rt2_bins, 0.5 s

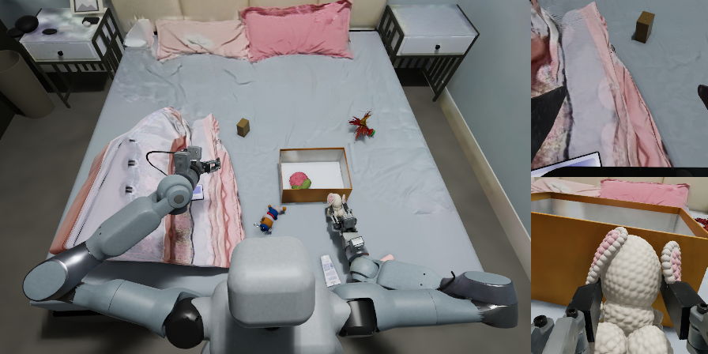R 435 -288 86, 98 14 -14, 16 -98 14, 46. L 543 215 288, 81 -12 -57, -13 -99 2, 101. Camera -92 5 1153, 53 -1 -85, -4 -100 -2

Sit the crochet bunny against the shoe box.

0 130 128 120 129 127 129 251 128 128 128 128 128 128 0
